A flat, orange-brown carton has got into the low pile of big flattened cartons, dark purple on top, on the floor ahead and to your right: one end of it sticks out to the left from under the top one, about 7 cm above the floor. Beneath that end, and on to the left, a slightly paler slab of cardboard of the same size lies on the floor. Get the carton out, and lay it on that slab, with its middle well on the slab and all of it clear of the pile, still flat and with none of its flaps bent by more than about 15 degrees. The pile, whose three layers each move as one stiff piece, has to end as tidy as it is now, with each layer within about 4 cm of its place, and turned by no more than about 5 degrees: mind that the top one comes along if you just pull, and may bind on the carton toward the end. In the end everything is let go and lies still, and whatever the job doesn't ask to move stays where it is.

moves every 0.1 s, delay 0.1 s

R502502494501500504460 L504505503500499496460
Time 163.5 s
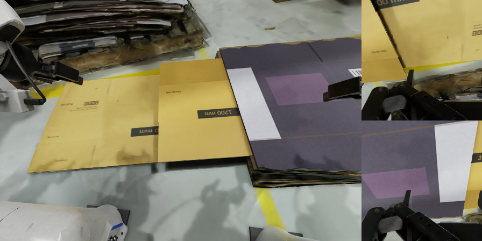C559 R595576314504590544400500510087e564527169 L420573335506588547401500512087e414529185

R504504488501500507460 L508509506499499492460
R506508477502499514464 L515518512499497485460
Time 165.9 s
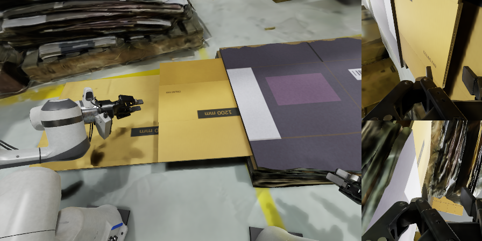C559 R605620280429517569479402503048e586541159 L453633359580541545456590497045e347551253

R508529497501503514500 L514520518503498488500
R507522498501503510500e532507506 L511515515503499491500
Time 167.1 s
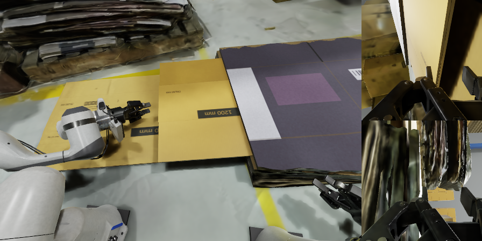C559 R606634279432498573505400502048e604551160 L459645364584526547472596497045e341577260

R504503503 L505501506502501497500
R504502502 L504500505502501498500
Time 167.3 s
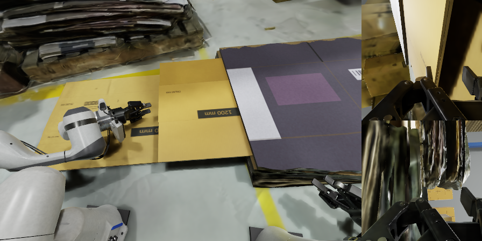C559 R606635280432497573506400502048e605552159 L459646365585526547473596497045e341579260

R503502502 L504500505
R503502501 L504500504
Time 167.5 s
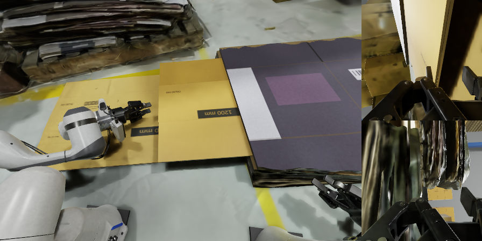C559 R606635280432497573506400501048e605552159 L459646365585525547473596497045e341579260

R503501502 L504500503
R502500501 L502500503
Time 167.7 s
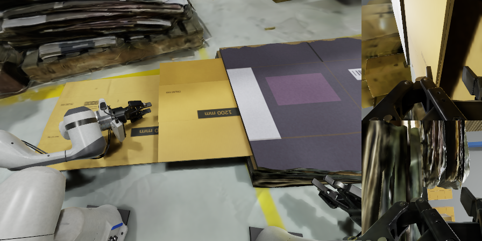C559 R607635280432496573507400501048e606553160 L460646365585525546473596498045e342579261

L501500502
hold
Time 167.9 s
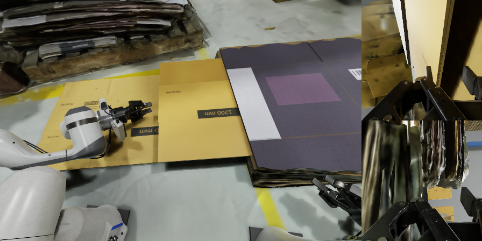C559 R607636280432496573507400501048e606553160 L460646366585524546474596499045e342580261

hold
hold
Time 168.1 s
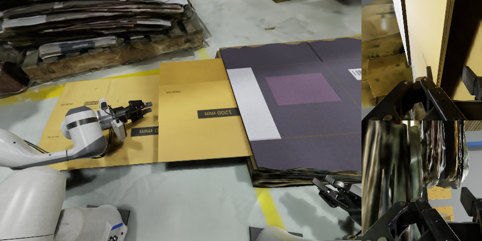C559 R607636280432496573507400501048e607553160 L460646366585523546474597499045e342580262

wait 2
L508503503
L516505508
L524508513
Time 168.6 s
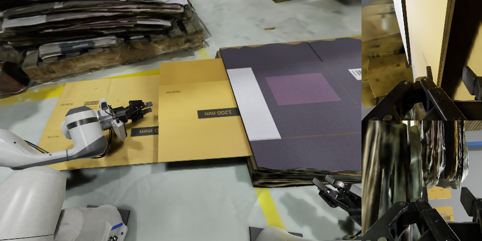C559 R607636280432496573507400500048e607553160 L461646366586523546474597499045e342581262

L529510517
L529510519
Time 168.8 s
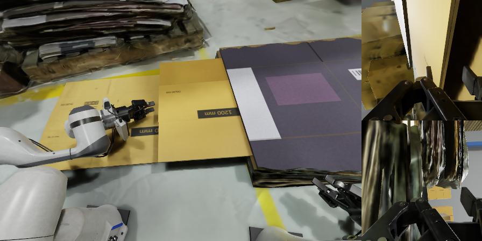C559 R607636280432496573507400500048e607553160 L464646367586523545475597500045e342584265

L528507519
L520504517500497500460
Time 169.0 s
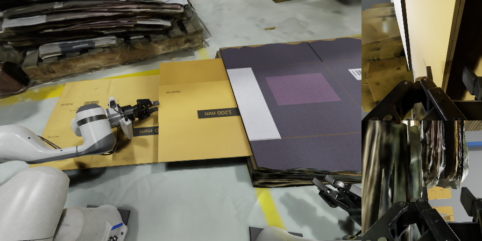C559 R607636280432496573507400500048e607553160 L469648369587523545475597500045e344588270

L514501515500497501460
L505499512500497501460
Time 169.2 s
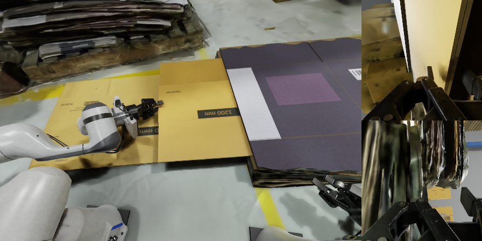C559 R607636280432496573507400500048e607553160 L473649370587523544475597499037e345592273

L500498509500497501468
L497498507500498502478
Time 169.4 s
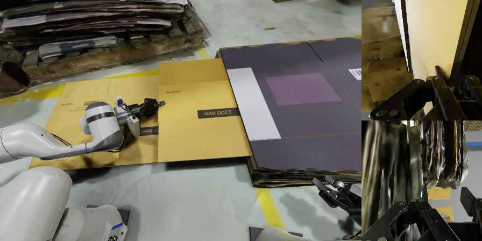C559 R607635280432495573507400500048e607553160 L475649371587522545476597499019e346594274

L496500506500498502483
L496492506500498503483
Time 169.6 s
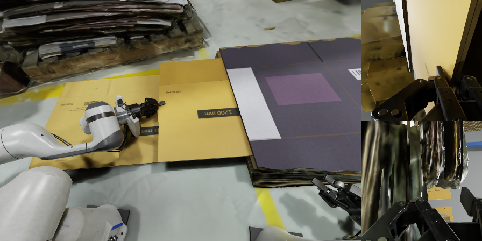C559 R607635280432495573507400500048e606553160 L475648372587522545476597499017e346595274

L496485506500498503483
L497474505500498503490
L497466504500498503490
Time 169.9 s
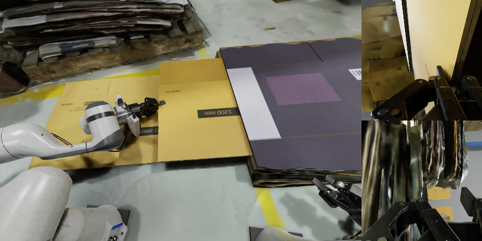C559 R607635280432495573507400500048e606553160 L475647372586522545476597500017e346595274

L497460502499498503490
L497458499498499503490
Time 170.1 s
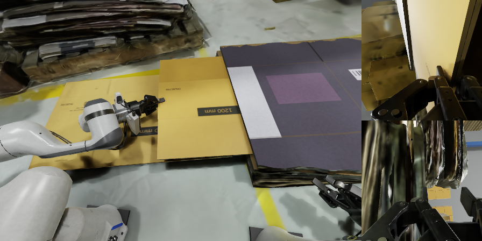C559 R607635280432495573507400500048e606553160 L475643374586522546475597501017e346594275

L497460497497499502490
L497462495497500503490
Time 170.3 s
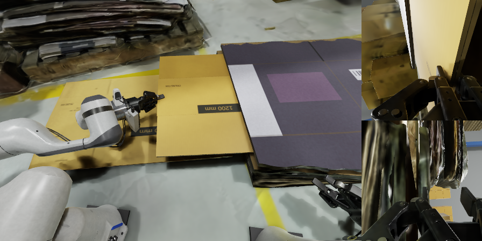C559 R607635280432495573507400500048e606553160 L475638374586522547475597501016e346592275

L496472495497500503490
L496481494498500503490
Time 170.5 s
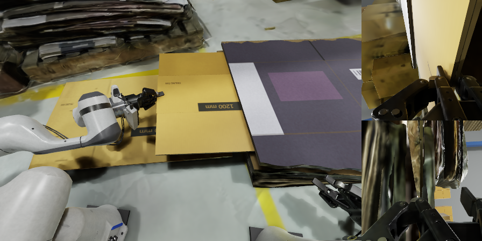C559 R607635280432495573507400500048e606553160 L475634374586522547475597501015e346589275

L495489494498500503490
L495492495498500503490
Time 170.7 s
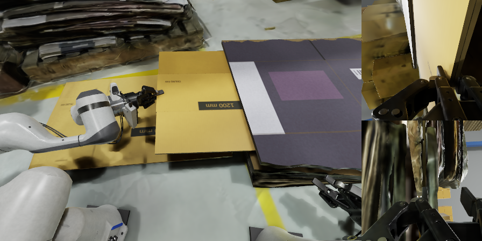C559 R607635280432495573507400500048e606553160 L475632374586522547475597500015e346588275

L495493495498500503490
L495493495498500503490
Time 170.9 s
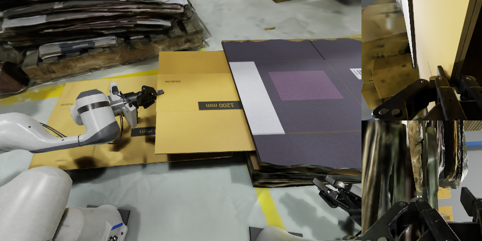C559 R607635280432495573507400500048e606553160 L475632374586522547475597500015e346587275

L495494495498500502490
L495497496
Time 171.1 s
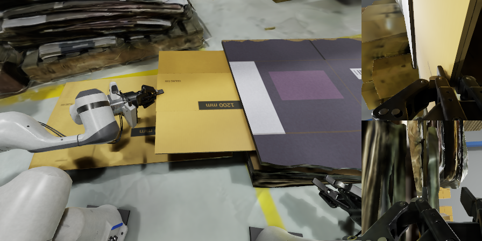C559 R607635280432495573507400500048e606553160 L475630374586523546474597500015e346586275

L495500497
L495502498
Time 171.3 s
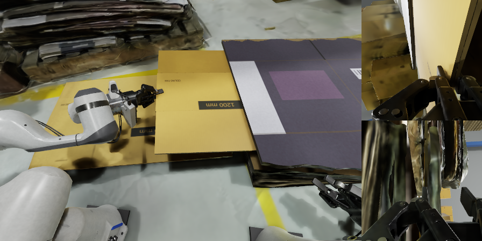C559 R607635280432495573507400500048e606553160 L475629373586524546474596499015e346584275

L495502500
L496502501
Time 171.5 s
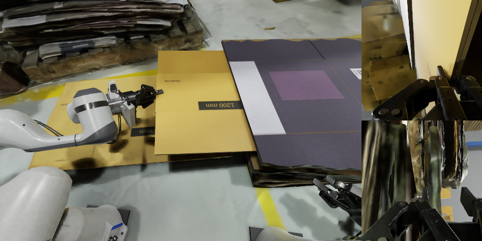C559 R607635280432496573507400500048e606553160 L475630373585525546473596498015e345582275

L496502502
L497501503
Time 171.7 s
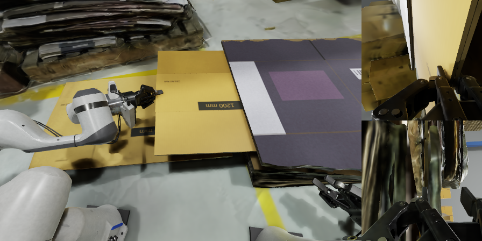C559 R607635280432496573507400500048e606553160 L475630372585525546473596498015e345582275

L497501503
L497501503
L497501503
L497501503
L497501504
R494501509 L497501504
R487502517 L497501504
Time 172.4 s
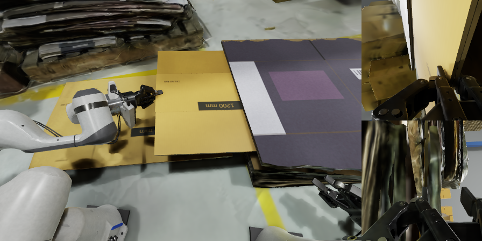C559 R607635280432495573507400500048e606553160 L475630372585525546473596498015e345582275

R480502526 L497501504
R477504533 L497501504
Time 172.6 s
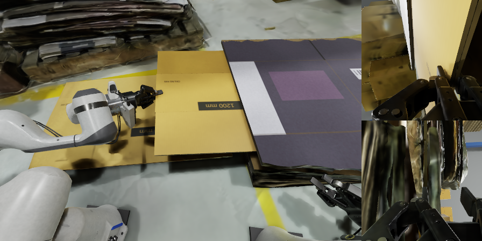C559 R605635281432495573507400500048e607553160 L475630372585525546473596498015e345582275

R477503534 L497501504
R479502534 L497501504
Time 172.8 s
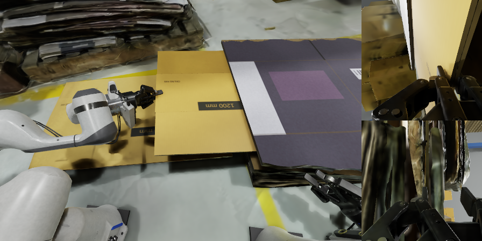C559 R601635285431496573507400501048e608553160 L475630372585525546473596498015e345582275

R485502528501502500460 L497501504
R490501523501503500460 L497501504
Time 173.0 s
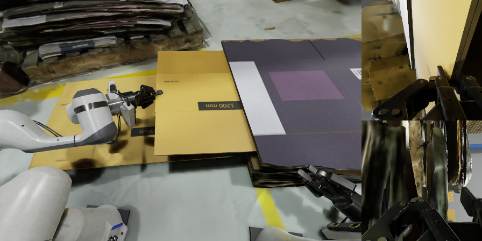C559 R597636289431497572506400502046e610554161 L475630372585525546473596498015e345582275

R496501517502503500460 L497501504
R500501513502503501465 L497501504
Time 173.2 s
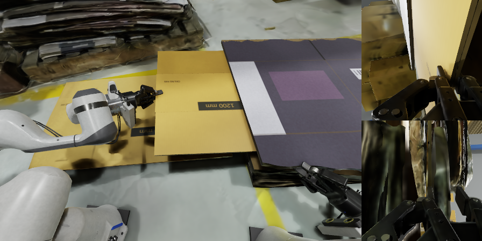C559 R595636291431497572506400502030e611555161 L475630372585525546473596498015e345582275

R503501510502503501475 L497501504
R503501510502502501481 L498501504
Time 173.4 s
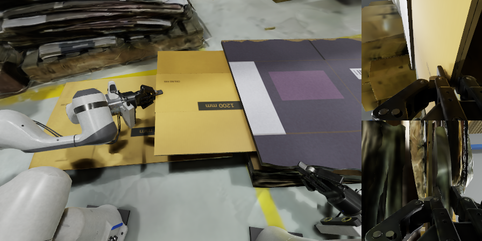C559 R594636291431497572506400502018e611555161 L475630372585525546473596498015e345582274

R505496508502502503481 L491502503
R506492507503503505481 L485503502
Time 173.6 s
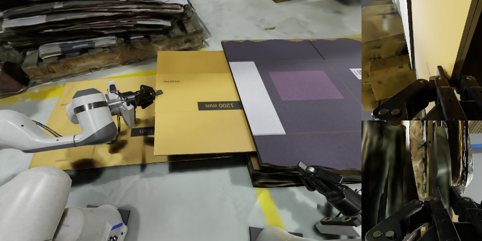C559 R594636291431498572506400502018e611555161 L474630372585525546473596498015e345582274

R506489507504503506490 L473505501
R506487507504503507490 L464508498
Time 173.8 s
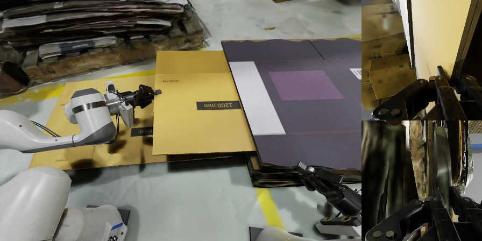C559 R594636292431497572506400502018e611555161 L472629373585525546473596498015e345580272

R506487506504502507490 L457510496
R506488506504502506490 L454511494
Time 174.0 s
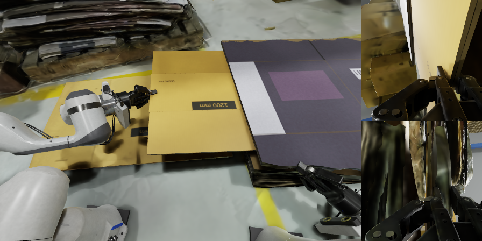C559 R594636292431497572506400502018e611555161 L466630373585524547473596499015e344576268

R506488506504502506490 L460510493
R506488506504502506490 L462511493
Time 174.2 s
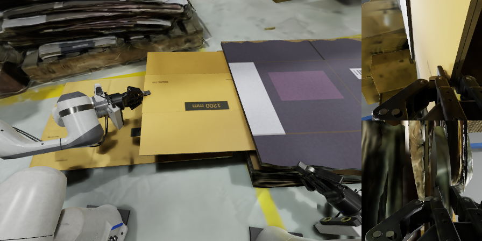C559 R594636292431497573506400502018e611555161 L459631373584523548474596499015e343571263

R506488506504502506490 L462511493
R506489506504502505490 L460512494
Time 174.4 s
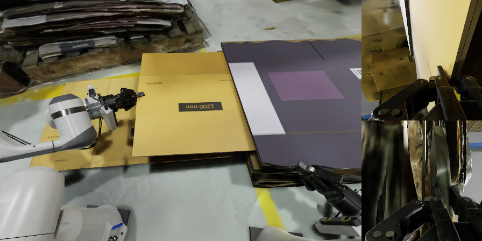C559 R594635292431495573508400501018e611556161 L452632372584523549474596499015e343565258

R506492505503502504490 L471509496
R505495503502501502490 L470509496
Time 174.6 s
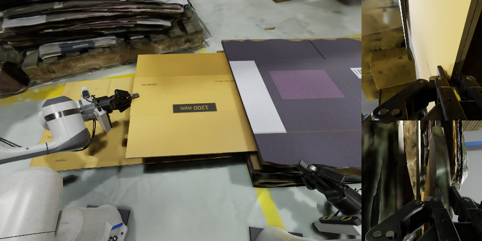C559 R595634293432493573510401499018e611557161 L446633371584524549474596499015e344561255

R503497501 L468509496e504485488
L461511496e504486487
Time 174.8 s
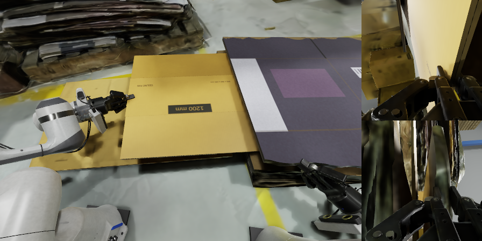C559 R596633293433491573512401498018e611559160 L441634371584524549473596499015e344558252

L470509497
L468509496
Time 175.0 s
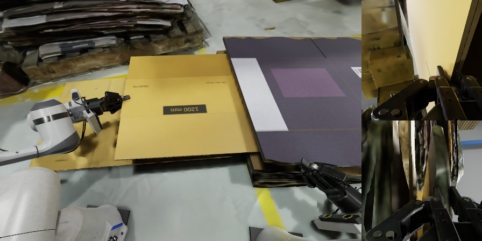C559 R596633294433490573512401498018e611559160 L435635370584524549473596498016e345556250

L466509496
L460510497
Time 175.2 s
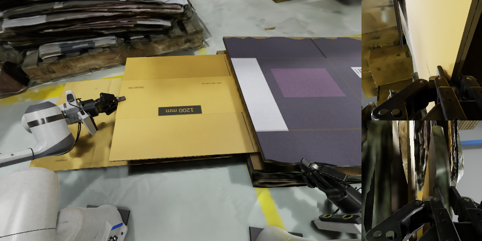C559 R596633293433490573512401497018e611559160 L430635370584524549473596498016e345554247

L470508498
L468509497499502501490
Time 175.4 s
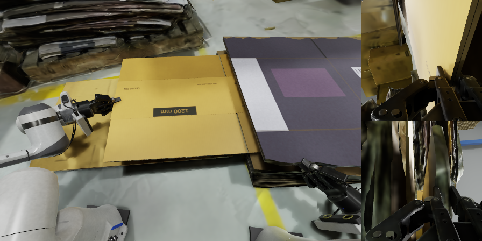C559 R596633293433490574512401497018e611559160 L424636369584524549473596499016e346552246

L465509497
L459510497
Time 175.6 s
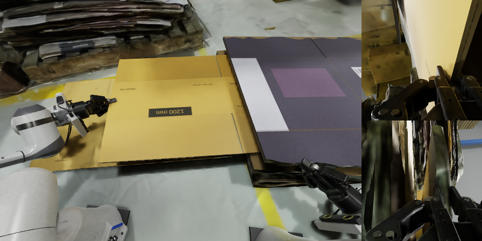C559 R596633293433490574512401497018e611559160 L419637369584524549473596498016e346551244

L467509498
L465510498e498505498
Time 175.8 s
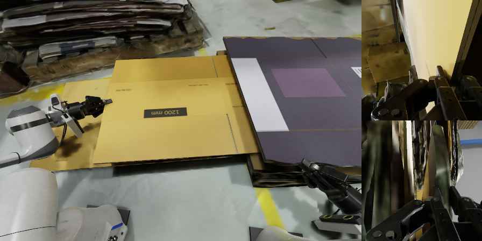C559 R596633293433490574512401497018e611559160 L413638368584525549473596498016e347550243

L463510497e497507499
L458512497
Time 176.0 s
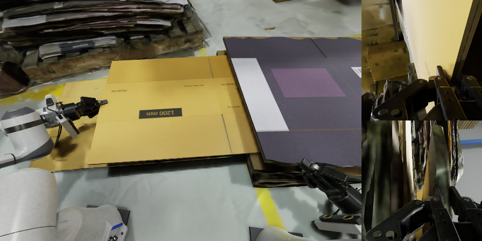C559 R596633293433490574512401497018e611559160 L408638368583525549472596498016e347550242

L467510498
L466511498
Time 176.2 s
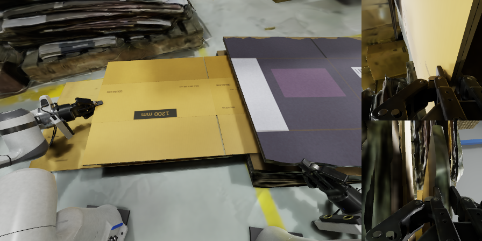C559 R596633293433490574512401497018e611559160 L402639367583525549472596498017e347550241

L464511498
R498501500 L458512497500503499490
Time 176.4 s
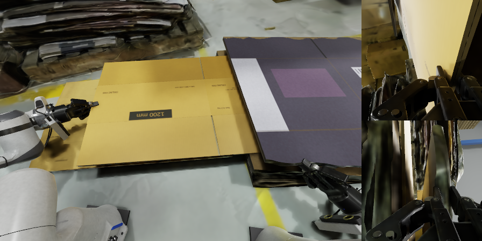C559 R596633293433490574512401498018e611559160 L397640367583525550472596498017e347551240

R498501500 L468511498499503499490
R498501500 L466512497499503500490
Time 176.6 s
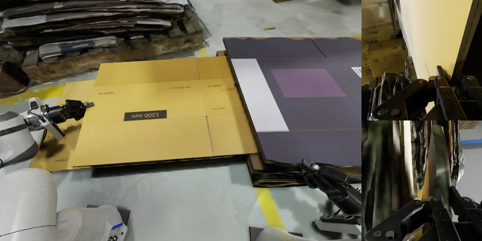C559 R597633293433491574511401498018e611559160 L390640366583525550472596498017e347551240

R498501500 L465513498499503500490
R498501500 L460515497499503500490
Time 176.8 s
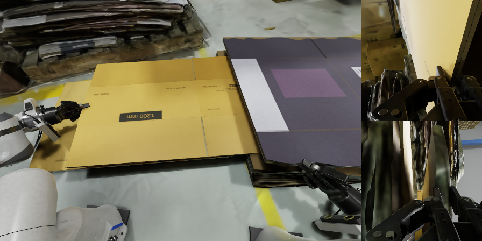C559 R597633293433491574511401498018e611559160 L385641366583525550472596498017e347551240

R498501500 L455517497499503501490
R498501500 L454519498499503501490
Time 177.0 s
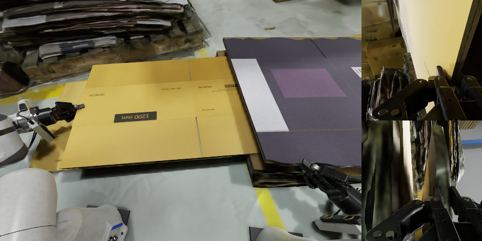C559 R597633293433491574511401498018e611559160 L379641365583525550472596498017e346552239

R498501500e503496504 L455520500499503501490e489528509
R498502500e504496504 L455522502499504502490e488531511
